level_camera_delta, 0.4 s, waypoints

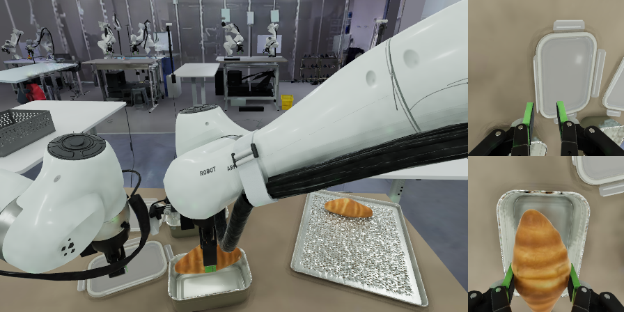R -60 469 448, 0 100 -1, -18 1 98, 63. L -252 464 429, -13 95 29, -40 -32 86, 28. Camera 573, 0 44 90, 100 1 0

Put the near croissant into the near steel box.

R501518501501501499460 L499500500500500500501
